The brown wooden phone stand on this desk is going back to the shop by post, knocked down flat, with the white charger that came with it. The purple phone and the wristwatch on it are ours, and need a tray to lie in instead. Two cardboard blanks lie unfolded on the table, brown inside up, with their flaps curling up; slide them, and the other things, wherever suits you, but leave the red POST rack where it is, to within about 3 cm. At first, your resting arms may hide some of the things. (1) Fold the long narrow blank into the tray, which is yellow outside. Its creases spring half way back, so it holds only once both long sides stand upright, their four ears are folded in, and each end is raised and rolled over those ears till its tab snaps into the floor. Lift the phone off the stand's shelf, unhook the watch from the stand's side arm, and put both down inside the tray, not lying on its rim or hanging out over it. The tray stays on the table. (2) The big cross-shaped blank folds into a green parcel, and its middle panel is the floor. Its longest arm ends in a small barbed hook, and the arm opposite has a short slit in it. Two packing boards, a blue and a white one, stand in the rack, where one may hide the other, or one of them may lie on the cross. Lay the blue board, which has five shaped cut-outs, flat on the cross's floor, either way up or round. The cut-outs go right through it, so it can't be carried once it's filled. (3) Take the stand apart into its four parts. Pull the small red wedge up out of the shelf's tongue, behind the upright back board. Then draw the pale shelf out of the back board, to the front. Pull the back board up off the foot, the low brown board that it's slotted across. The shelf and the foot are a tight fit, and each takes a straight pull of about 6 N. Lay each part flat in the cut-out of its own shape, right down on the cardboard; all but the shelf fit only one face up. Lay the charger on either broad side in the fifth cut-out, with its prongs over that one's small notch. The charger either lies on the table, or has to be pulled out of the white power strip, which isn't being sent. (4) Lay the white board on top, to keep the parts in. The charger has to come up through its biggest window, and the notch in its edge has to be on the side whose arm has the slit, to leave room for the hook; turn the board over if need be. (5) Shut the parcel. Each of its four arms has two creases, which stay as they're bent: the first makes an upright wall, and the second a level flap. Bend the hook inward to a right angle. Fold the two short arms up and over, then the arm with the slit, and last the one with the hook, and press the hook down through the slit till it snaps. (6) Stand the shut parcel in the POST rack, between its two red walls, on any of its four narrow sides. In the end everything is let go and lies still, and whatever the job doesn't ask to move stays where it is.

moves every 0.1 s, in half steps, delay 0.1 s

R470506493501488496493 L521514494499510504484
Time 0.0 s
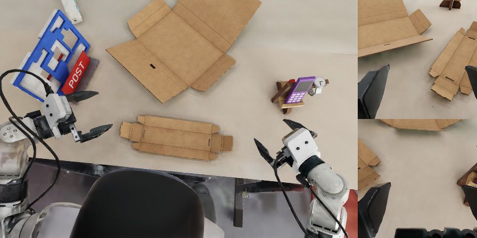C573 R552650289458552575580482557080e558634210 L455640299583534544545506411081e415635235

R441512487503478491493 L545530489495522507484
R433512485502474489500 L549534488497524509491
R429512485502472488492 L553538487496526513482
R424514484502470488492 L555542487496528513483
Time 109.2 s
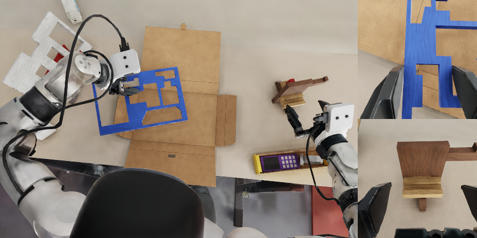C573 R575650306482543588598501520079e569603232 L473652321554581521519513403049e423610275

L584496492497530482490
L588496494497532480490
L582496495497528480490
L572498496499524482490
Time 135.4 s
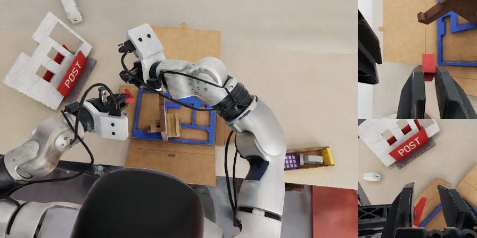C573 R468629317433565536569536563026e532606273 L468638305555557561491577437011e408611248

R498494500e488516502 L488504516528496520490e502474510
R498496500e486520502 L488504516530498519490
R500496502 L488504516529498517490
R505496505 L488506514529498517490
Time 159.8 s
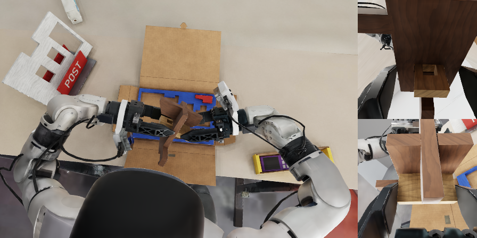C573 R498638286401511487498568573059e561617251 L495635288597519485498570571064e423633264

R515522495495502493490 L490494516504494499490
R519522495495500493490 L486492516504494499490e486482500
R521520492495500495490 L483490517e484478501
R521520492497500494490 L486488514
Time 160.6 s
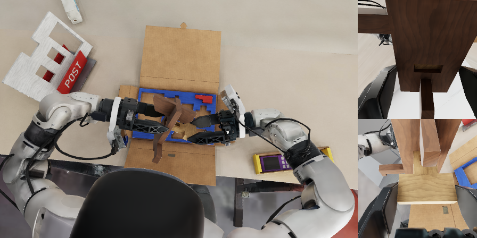C573 R502640285401512488499569572059e562617250 L492635290597520487496569572064e420629263

R519516493498500498490 L482486513502500498490
R519510495 L481488507
R518504497502500502490 L481494505e488476500
R518504497 L480494503498502502490e486474498
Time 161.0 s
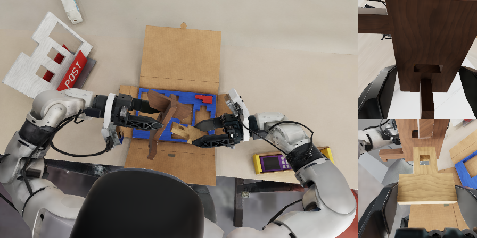C573 R505642283402512487499570571059e563617248 L489633291597519487496569573064e419627263

R518504497504500501490 L482494503
R517504495504500501490 L486490500
R514504498 L488494500
R508504501 L492496501
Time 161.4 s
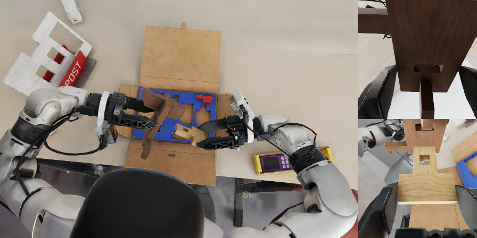C573 R507641282401510486497569572059e563617248 L486632291597520486497569572064e417624263

R507504503 L496498503
R507504503 L496498503
R507504503 L496498503
R505504503 L496498503
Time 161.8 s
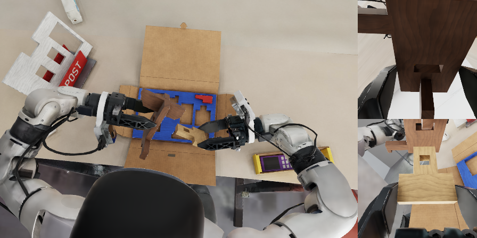C573 R507641282401510486496569572060e563617247 L486632291597519485497569572064e417623263

R504504501 L497498505
hold
hold
hold
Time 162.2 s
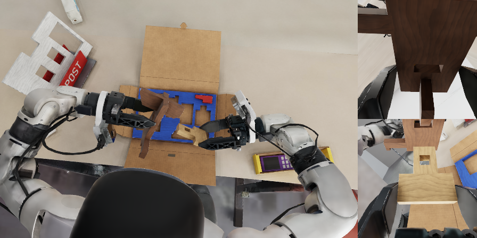C573 R508642283401510487497568573060e563617247 L486631292597519486497570572064e417623262

hold
R497508507507498495490 L472498490
R494514515513498492490 L444494479
R493516521518498487490 L425490474
R494510515515500491490 L454486481503504495490
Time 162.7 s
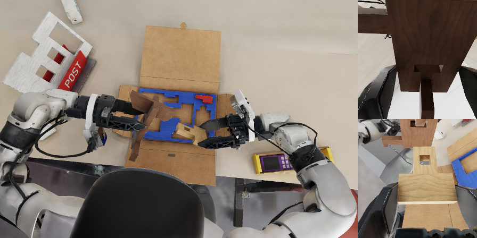C573 R508643284402514487499565576060e563617248 L479632289597520486495571570064e414620259

R492512515514498490490 L455486483505504495490
R491514518516498489490 L442488481e480450467
R489518522518498487490 L423490476e479432457
R495510517515500491490 L451486486
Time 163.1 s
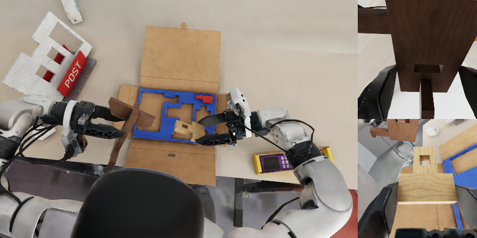C573 R507646287403521487502558581060e562618250 L468631285597521485496571570064e410614252

R491514522518498489490 L483484497505500493490
R490518528524498484490 L500488502503500495490
R487524533529496479490 L500496502
R489526534531498479490
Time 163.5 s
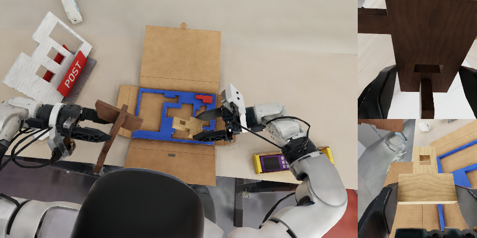C573 R506649290405530489505548587060e560618252 L464630284597520485497569572064e409609250

R487526534531498479490 Le500486500
R488524536531498479490 Le500484500
R488524536533496478490
R488524536533496478490
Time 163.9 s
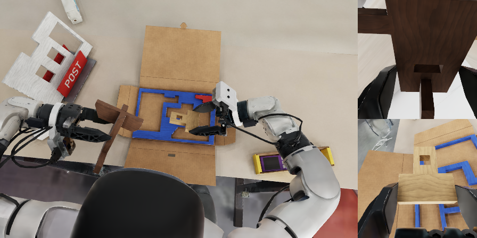C573 R504653296410543495509531594060e558619255 L464629284597520484497570572064e409607250

R486528539535496478490
R486528539535496478490
R489522530528498483490
R492518526522498486490
